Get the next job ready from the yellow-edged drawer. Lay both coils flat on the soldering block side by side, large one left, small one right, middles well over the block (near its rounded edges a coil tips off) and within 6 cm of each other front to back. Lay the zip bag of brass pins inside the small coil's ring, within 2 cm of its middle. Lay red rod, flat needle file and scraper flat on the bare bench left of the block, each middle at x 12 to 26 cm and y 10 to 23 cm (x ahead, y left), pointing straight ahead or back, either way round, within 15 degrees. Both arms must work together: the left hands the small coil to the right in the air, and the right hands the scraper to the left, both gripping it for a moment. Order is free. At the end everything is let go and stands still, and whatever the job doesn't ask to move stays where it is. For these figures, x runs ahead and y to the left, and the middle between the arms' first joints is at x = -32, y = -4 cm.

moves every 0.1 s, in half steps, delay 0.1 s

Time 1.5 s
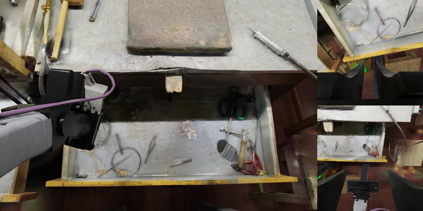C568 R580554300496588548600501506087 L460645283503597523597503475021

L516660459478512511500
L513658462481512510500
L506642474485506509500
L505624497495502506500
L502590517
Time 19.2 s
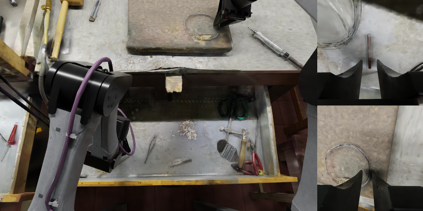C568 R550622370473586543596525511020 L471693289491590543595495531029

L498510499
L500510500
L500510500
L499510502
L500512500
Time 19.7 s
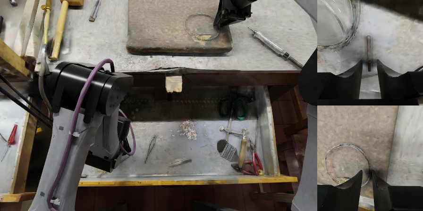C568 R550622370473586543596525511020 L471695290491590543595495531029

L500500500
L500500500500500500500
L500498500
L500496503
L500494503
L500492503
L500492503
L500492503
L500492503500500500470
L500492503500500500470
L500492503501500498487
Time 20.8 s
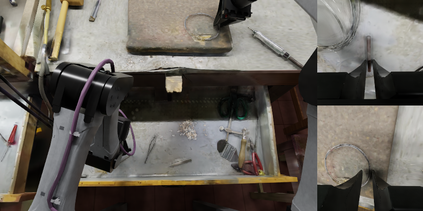C568 R550622370473586543596525511020 L471696290491590543595494531009

L500492503500500500495
L502492501500500500495
L503492503500500500495
L502494501
hold
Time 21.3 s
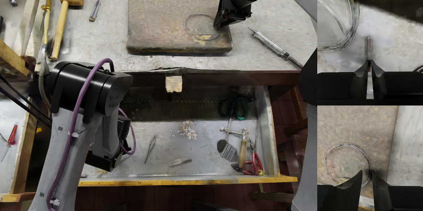C568 R550622370473586543596525511020 L471695290491590544595494531006

hold
hold
hold
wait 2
R500482503504500501500 L499474502
R499462504507500501500 L500448500
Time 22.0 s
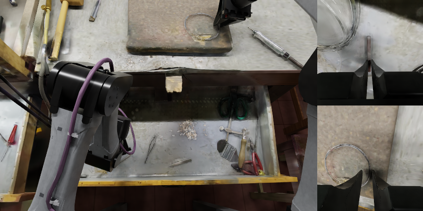C568 R550622370473586543596525511020 L471694290491590543595495531006

R499430504514500501500 L501408511501504498495
R499396507523500501500 L503384521501508498495
R514388467519492495514 L504364529501512498495
R530382426515484491514 L506354536501516498495
R542394389510474485509 L505352541501516496495
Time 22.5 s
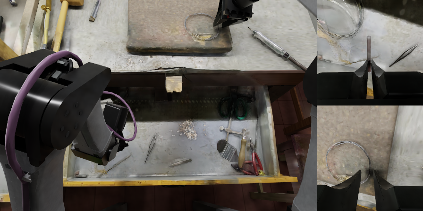C568 R550620367473586543596524512029 L470672289490592539596498529006

R556414372507468482500 L504354542501516496495
R562440359502466478500 L507352558502518494495
R562456352498464477500 L510348570505518494495
R561462351496462476500 L509354590505520491495
R561462353498460477500 L507360604504520493495
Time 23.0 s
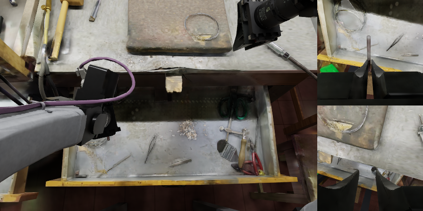C568 R560614339476592532595515528034 L469641293491594533597501522006

R560464361499462476500 L504382628501522493495
R559466365501462477500 L502400642499524494495
R551470384502466478500 L498442656497524495495
R547474402502470481500 L497474658493524496495
R534476430504476485500 L496502660491522495495
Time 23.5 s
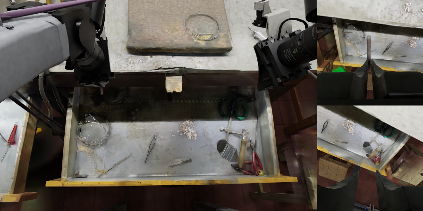C568 R570612312482597519589508545034 L469618319494594532599501514006

R526478449506482489500 L496516660494520495495
R517478470508488494500 L497534640497518495495
R511478480508492496500 L496546618497514495495
R507476485507496498500 L497556583497512495495
R504476485507496498500 L498562563499508494495
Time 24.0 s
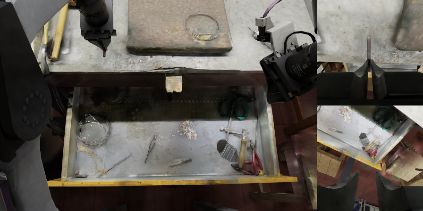C568 R573612305485598516585504553034 L468621346496596529600502505006

R506476487507498498500 L496558536499506494495
R505476488508498499500 L497552529501504493495
R504480493508498499500 L498538522501504493495
R502486494 L497530516499504494495
R501496496 L495528512497504495495
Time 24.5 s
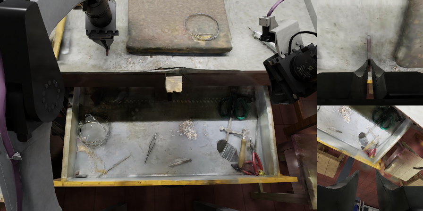C568 R574610304485597519584502554034 L468627351497596529600502504006

L495528512497504495495
L497528513499504494495
L497524513499504494495
L497518510
L499510507
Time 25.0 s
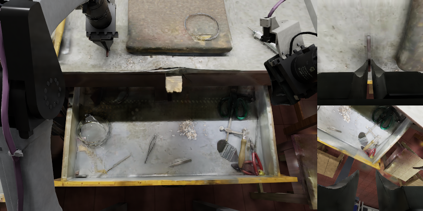C568 R574610303485597519584502554034 L467630351498596528600501503006

L502502507
L502502504
hold
hold
hold
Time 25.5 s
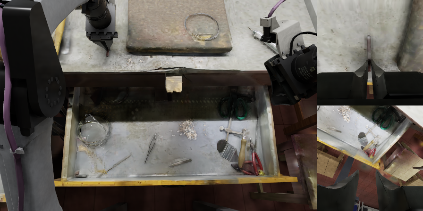C568 R574610303485597519584502554034 L467631352500596528600499502006

L500500500500498500515
L500498500500498500515
L500498500500498500512
hold
L500478503503500500500
L502458507508500499500
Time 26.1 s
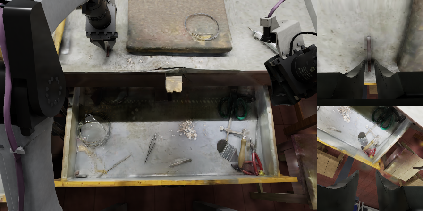C568 R574610303485597519584502554034 L467631352500596528600499502019

L502426510517500498500
L501398508523498498500
L495392468527508499500
L487402425527516499500
L480448373520526501500
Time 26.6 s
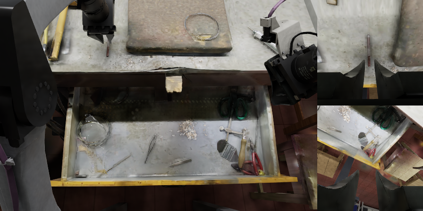C568 R574610303485597519584502554034 L467622352501593538600498500019

L476490353514530501500
L476532343509536505500
L479554346508540506500
L482572358509542505520
L484584368509542505520
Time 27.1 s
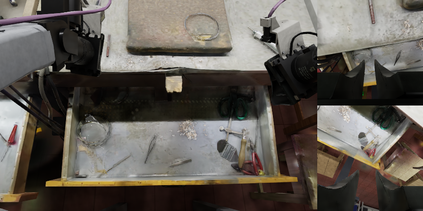C568 R574610303485597519584502554034 L462625325508588548598500482024

L486600382509542505512
L489612390506544505500
L493624404506542505500
L497638409503542505500
L501654410497540503500
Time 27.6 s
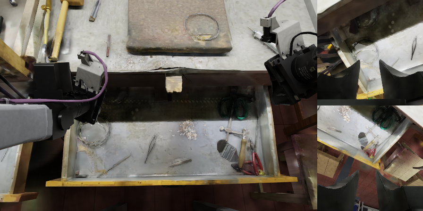C568 R574610303485597519584502554034 L458647308517581556592508461039

L503654417495538503500
L505636440494528501500
L508616455493520499500
L509580479496512499500
L507554498498508499500
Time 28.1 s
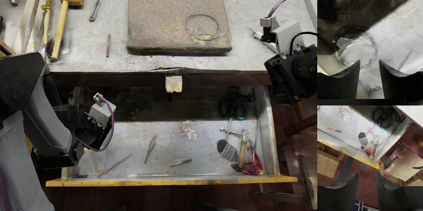C568 R574610303485597519584502554034 L457677297524582552584509447039

L507524501
L507506498
L507496495
L506496492
L506496492
L508496491
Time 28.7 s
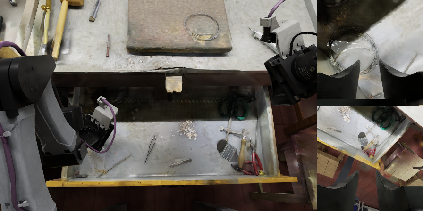C568 R574610303485597519584502554034 L457683298525582551583509445039

L505496494
L504496498
L503496497
L501496496
L501496496
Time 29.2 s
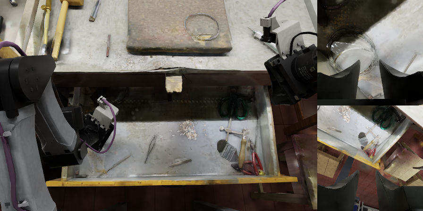C568 R574610303485597519584502554034 L458683298526582551583508445039

L501496498
L500496503
L500496503
L500496503
L500496503
L499496504
L499496504
L499498504
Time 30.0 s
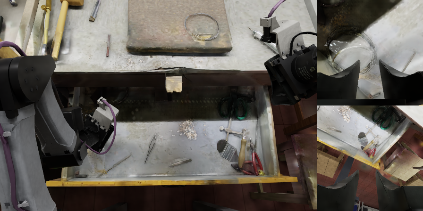C568 R574610303485597519584502554034 L458683298526582551583508444039

hold
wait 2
L498512496502504501500
L495524491502510501500
L497538487499510502500
L500550482493506499500
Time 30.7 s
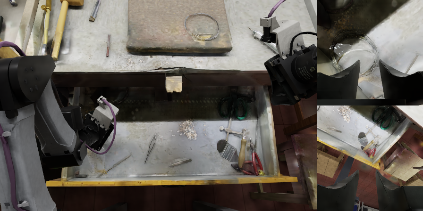C568 R574610303485597519584502554034 L457682299526581553582511443039

L500550490494504501500
L499548494
L501536493
L500528487
L500520487
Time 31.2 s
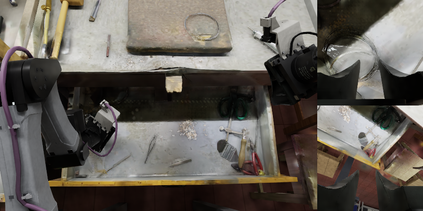C568 R574610303485597519584502554034 L457688299527581552580511442039

L500520487
L501518486
L501518486
L502514488
L499508494
L498504499
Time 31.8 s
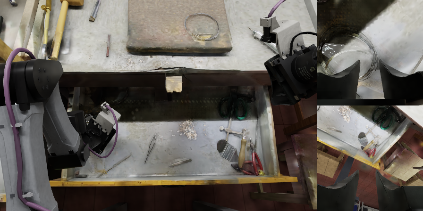C568 R574610303485597519584502554034 L457690298527582550580510441039

hold
L500502500498500499460
L501500498498500499460
L501500498498500499481
L501502496498498499492
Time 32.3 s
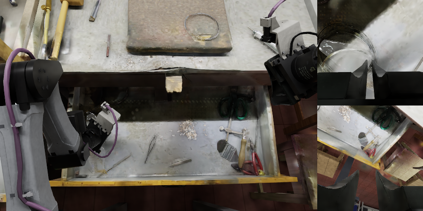C568 R574610303485597519584502554034 L457691298528582551580510441008

L501502496498498499492
L501502496498498499492
L500502497
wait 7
L501472496
L504442495
L516394493
L524354515509498502492
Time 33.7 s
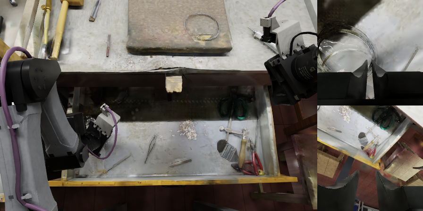C568 R574610303485597519584502554034 L458688293528584546581505441008

L536330532513496503492
L542328534510496503492
L544328544510494503492
L542328556513490503492
L547328569516490503492
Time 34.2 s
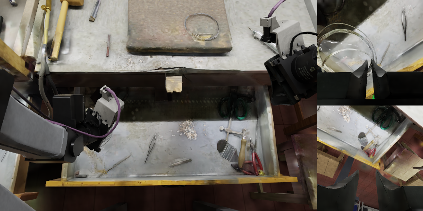C568 R574610303485597519584502554034 L467657292530586541581500441008

L548324581517490504492
L554328591517488504492
L561334596517488501492
L569350611517488501492
L573362619514488501492
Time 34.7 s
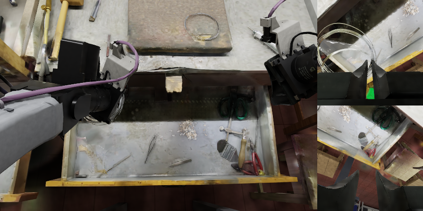C568 R574610303485597519584502554034 L478627304528587542583500444008

L581392634512488502492
L582420637507488501492
L582450643506490502492
L582464645506490502492
L584472647509492502492
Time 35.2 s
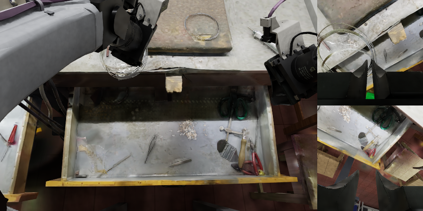C568 R574610303485597519584502554034 L495612332527586543585498448008

L584478644509492502492
L572488627509494502492
L562498613512494502492
L545510584510496503492
L533518566510498503492
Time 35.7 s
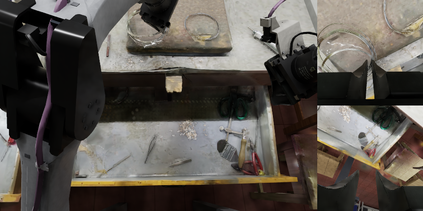C568 R574610303485597519584502554034 L509615358526587542587497451008

L521516538509500505492
L515512523509500505492
L512502510507500504492
L511504509507500504492
L510504503505500504492
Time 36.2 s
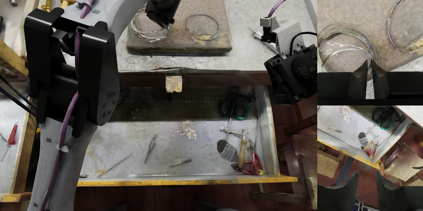C568 R574610303485597519584502554034 L511619364526586544588498452008

L510504500503502505492
L508504499503502505492
L508504499503502505492
L507504498
L505506497
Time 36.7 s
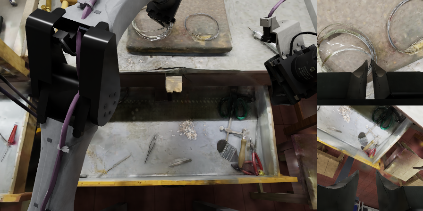C568 R574610303485597519584502554034 L512619365526585546588499453008

L503504497
L500504497
L501504496
L500504497
L500502497
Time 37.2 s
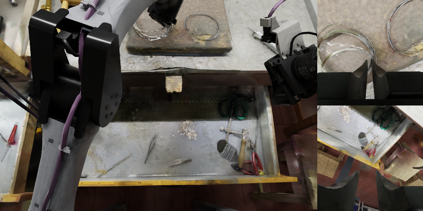C568 R574610303485597519584502554034 L512619365524585547588501453008

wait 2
L501498496500500500520
L501494496500500500520
L501490496501500498516
L505478504
L505454507508500496500
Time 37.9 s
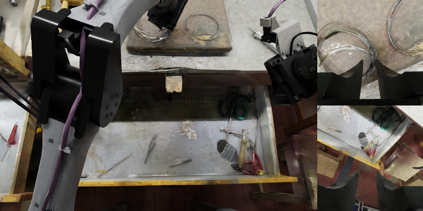C568 R574610303485597519584502554034 L512622364523586545588501453027

L507424511515500494500
L508388512522500492500
L508352512527500489500
L493330496532504490500
L477324478532508493500
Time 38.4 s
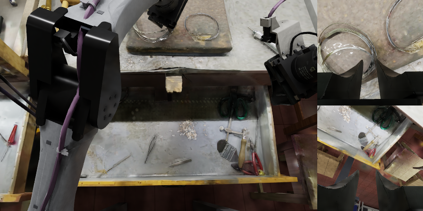C568 R574610303485597519584502554034 L512618363524585547588502452027

L441366439522518502500
L414410409512526510500
L396446391506532515500
L384460392504532517500
L386466396506536518500
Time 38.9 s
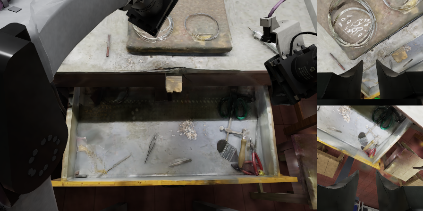C568 R574610303485597519584502554034 L499606344525586545581507441027

L395470398508540519500
L399490402506542521500
L401508403505542522500
L404536408502544523537
L408552419503544521537
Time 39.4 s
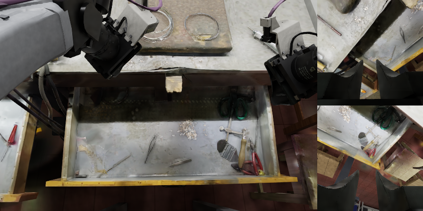C568 R574610303485597519584502554034 L477612319521592533564513424035

L418570433503544521521
L425582441503544521500
L434594451502544523500
L436602458502542523500
L436614461500540526500
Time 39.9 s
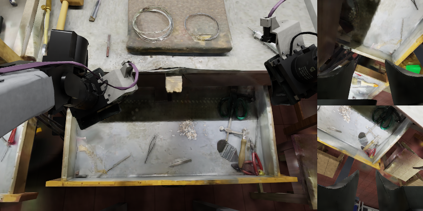C568 R574610303485597519584502554034 L462634302516596525541516410063

L433628453494538529500
L431628451491536529500
L430626453491536529500
L430628463493534528500
L431632467493534528500
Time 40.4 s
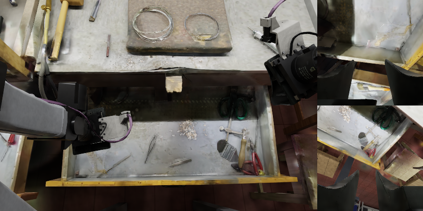C568 R574610303485597519584502554034 L451664290506598518517517403063

L439620483493526521500
L447608498496516515500
L458576525504508508500
L466554542508504506500
L475524539507502504500
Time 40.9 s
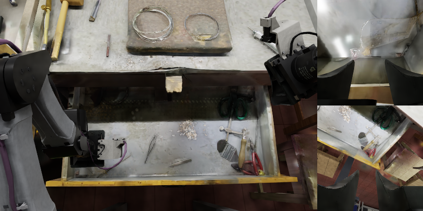C568 R574610303485597519584502554034 L443689284500599512504512401063

L482508532507502504500
L484496529507500504500
L486496527506498502500
L487496525506498502500
L487496525506498502500
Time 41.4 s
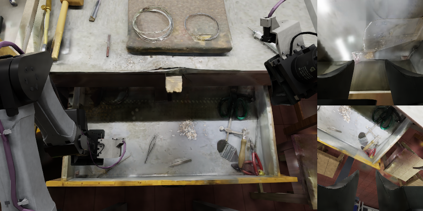C568 R574610303485597519584502554034 L442691286500599513502513401063

L489496520
L493496512
L496496507
L497496503
L497496503
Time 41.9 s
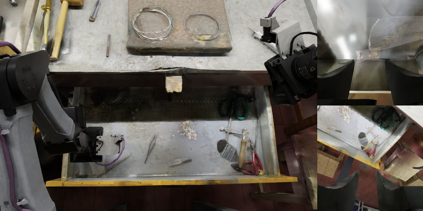C568 R574610303485597519584502554034 L440691288499599515502515401063

L499496504
L499496504
L501496506
L501496506
L499496507
L499496507
L499498504
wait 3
L495506496501490498500
L491514492501480496500
L491522492500480497500
L495532491498486496500
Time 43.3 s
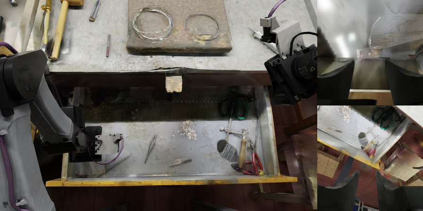C568 R574610303485597519584502554034 L439691289498599516506516401063

L503530487497492497500
L504524480495494496500
L505518481497496497500
L505516481497496497500
L505518481495496496500
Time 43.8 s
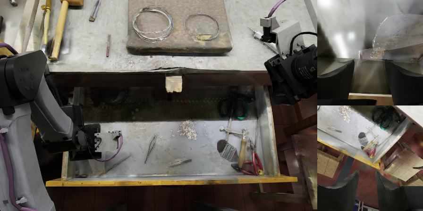C568 R574610303485597519584502554034 L438693290498598517509517402063

L505518481494496498500
L504514483
L503506490
hold
hold
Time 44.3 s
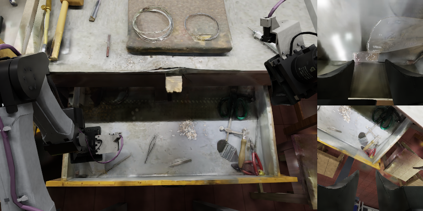C568 R574610303485597519584502554034 L439695288498599515511515402063

L502504501
L500508503
L502510501
L502510501
L502508501
